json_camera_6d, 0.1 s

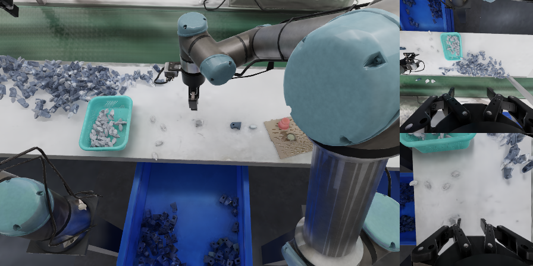R -18 -113 873, 1 51 86, 6 -86 51, 56. L -449 -267 539, 1 4 100, -100 -2 1, 88. Camera 750, -1 -51 -86
{"right": {"position": [-0.018, -0.113, 0.873], "rotation": [-0.998, -0.050, 0.038, 0.062, -0.856, 0.513], "gripper": 0.056}, "left": {"position": [-0.449, -0.267, 0.539], "rotation": [-0.017, 0.999, -0.043, -1.000, -0.017, 0.011], "gripper": 0.088}}

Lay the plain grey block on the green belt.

{"right": {"position": [-0.003, -0.059, 0.850], "rotation": [-0.997, -0.058, 0.042, 0.071, -0.857, 0.511], "gripper": 0.055}, "left": {"position": [-0.449, -0.267, 0.539], "rotation": [-0.017, 0.999, -0.043, -1.000, -0.017, 0.011], "gripper": 0.088}}
